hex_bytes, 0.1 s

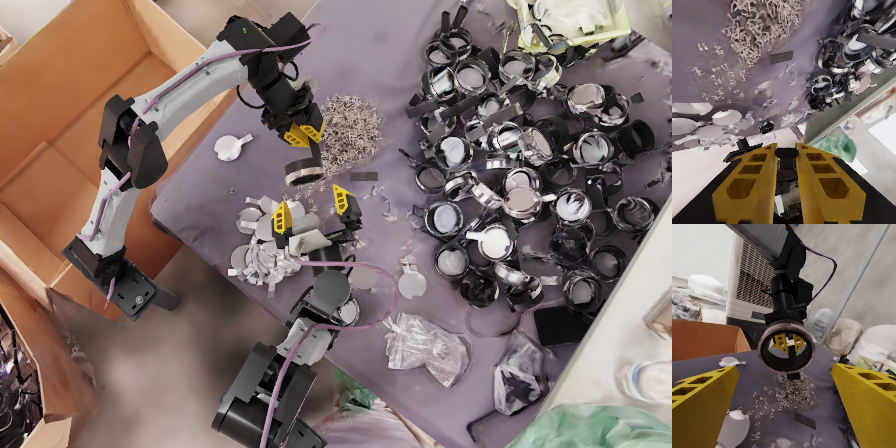R -41 1033 306, -25 -7 97, 91 -35 21, 94. L -42 1066 433, 53 68 -51, 83 -53 16, 17. Camera 1240, 0 97 25, 100 0 0

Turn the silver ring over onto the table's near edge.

80981685B8008008000007F87FF8007FA7F07F5FFF
